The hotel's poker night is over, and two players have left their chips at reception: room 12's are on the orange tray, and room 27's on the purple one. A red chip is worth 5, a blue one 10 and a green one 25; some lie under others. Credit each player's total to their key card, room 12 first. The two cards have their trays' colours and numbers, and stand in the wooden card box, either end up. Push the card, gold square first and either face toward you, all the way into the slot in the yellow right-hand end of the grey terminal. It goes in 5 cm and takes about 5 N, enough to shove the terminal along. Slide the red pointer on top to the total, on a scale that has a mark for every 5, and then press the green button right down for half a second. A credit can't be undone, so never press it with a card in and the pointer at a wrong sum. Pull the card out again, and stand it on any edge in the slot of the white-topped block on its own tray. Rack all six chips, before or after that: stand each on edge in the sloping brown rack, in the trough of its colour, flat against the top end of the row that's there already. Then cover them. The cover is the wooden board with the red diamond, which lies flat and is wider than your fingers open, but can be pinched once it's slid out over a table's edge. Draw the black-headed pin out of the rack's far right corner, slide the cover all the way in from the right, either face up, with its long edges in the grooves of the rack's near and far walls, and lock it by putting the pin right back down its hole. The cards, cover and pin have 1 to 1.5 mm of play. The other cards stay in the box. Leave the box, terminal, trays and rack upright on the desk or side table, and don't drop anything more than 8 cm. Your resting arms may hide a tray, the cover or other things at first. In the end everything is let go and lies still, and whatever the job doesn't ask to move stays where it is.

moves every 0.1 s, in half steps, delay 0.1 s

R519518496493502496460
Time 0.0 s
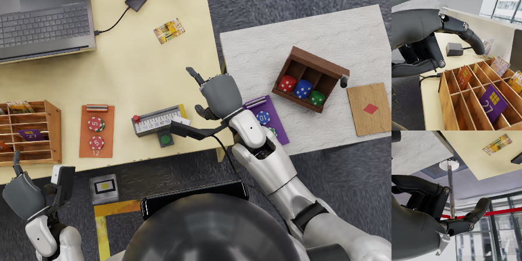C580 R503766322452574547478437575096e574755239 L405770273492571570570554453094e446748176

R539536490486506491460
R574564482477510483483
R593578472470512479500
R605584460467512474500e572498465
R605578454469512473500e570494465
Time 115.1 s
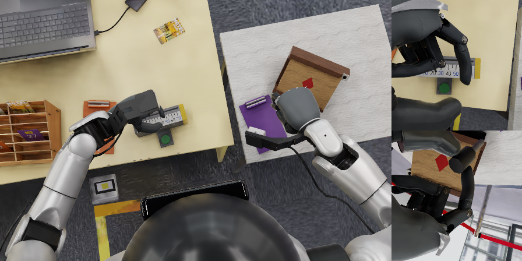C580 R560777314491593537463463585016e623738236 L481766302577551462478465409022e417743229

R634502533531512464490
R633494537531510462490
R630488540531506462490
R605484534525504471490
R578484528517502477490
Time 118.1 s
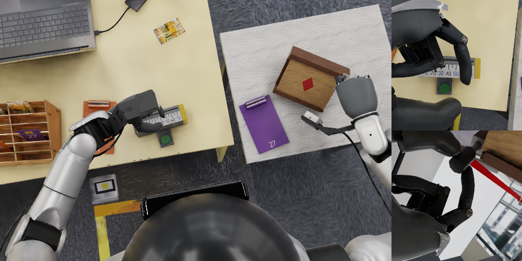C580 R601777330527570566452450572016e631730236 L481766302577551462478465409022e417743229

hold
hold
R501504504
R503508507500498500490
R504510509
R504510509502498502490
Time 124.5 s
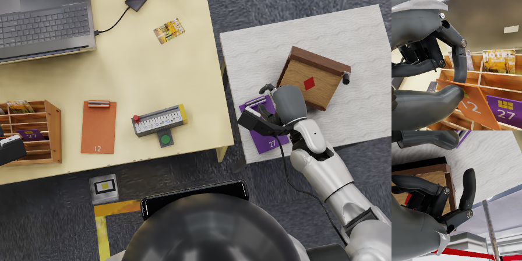C580 R544787321450580533501463593027e601751235 L388763288520598500495501400000e373718199

R350462482478490552500 L641486493510518457500e538554494
R353450479480488551500 L644486506511512451500e552570504
R357444478483486549500 L649492513510510447500
R388450481487488540500 L645494531510504449500
R415458485489490528500e441502499 L639496548512498449500
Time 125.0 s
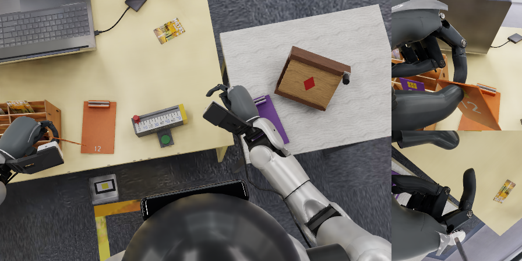C580 R509776316417554515506482598027e581755237 L423760289557582505486515402000e384731200

R457478492495496513500 L635502564509494453500
R486492499 L636506568506494456500
L636510570504494464500
L636514568503494470500
L638518560499494475500
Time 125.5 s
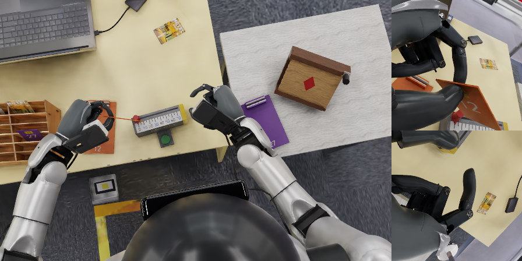C580 R501772315412547511505486599026e574755237 L454764304581558512498523403000e408745213

L641520555498494481500e625508561
L616514539497496487500e602500548
L593506525496498489500
L549502511
L520498504
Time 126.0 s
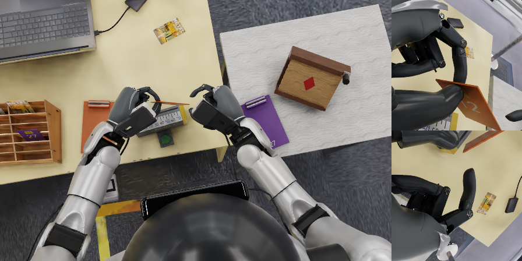C580 R501772315412547511504486599026e574755237 L481769314586548515505520402000e431747225

hold
hold
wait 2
R484510500
R467518499
R459518501
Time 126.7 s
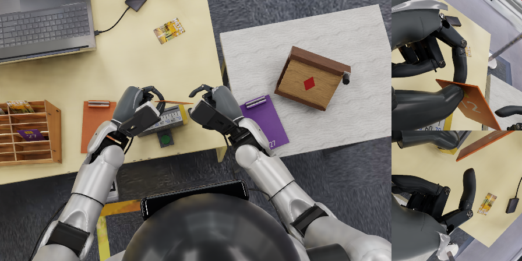C580 R499774315412547511505486599026e573755237 L482769314587548515505520402000e432747226

R460516503
R477508503502500500476
R490500500502500500476
hold
hold
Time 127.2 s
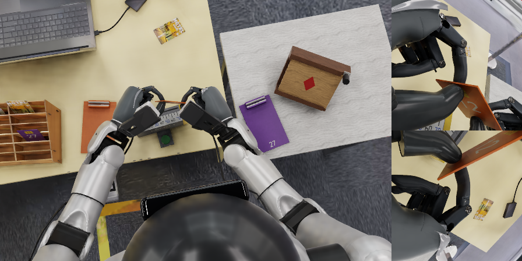C580 R493777315412547512505485599000e567754239 L482769314587547514505521402000e432747226

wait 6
L500500500500500500526
L500500500500500500526
L500500498500500500517
hold
hold
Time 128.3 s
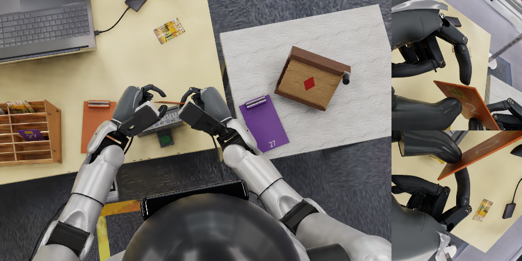C580 R493777315412547511505485599000e567754239 L482769315587547515505521402021e432747226

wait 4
L488494497
L476486497
R513506487501496496500 L468514495506500526527
R527512473501492494500 L466542494515500553526
R546530451503484488500 L472558496524500567515
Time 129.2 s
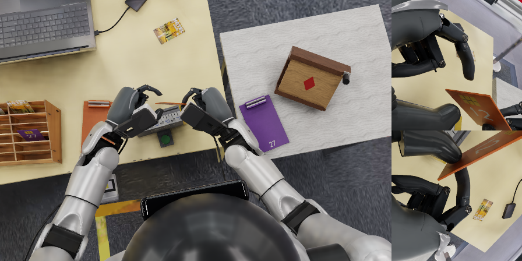C580 R495777313413548510503484599000e570754238 L478770313580558516502524403038e429747225

R557540437504480484500 L477562501532502575500
R567552439501478478500 L482556500538508574500
R565558447499476475500 L479544501542512569500
R563568473496478470500 L484530500535512553500
R559576493493480466500 L488518499526512537500
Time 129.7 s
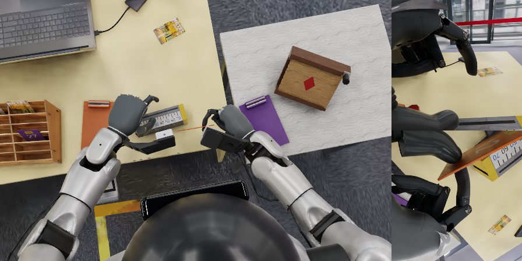C580 R509788301421562495482485597000e585755235 L474784312534586537473547416045e423746226

R544572531494488464500 L493506503514506518500
R532564559496494464500 L495500505505500505500
R506542583499498469500 L499498504
R487528593498500471500 L499498504
R474506578501502480500
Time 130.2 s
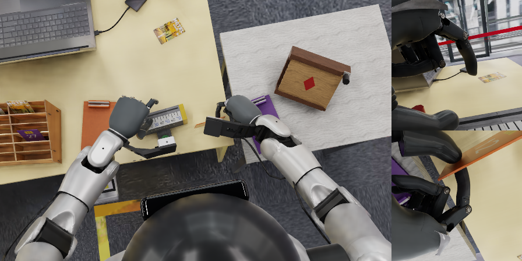C580 R518805312444582486472498596000e586752247 L473786311525586544464550421045e422745227

R476496558501502486500 L500496502
R486498527502500492500
R493498511 Le507504495
Le507504495
L505502497
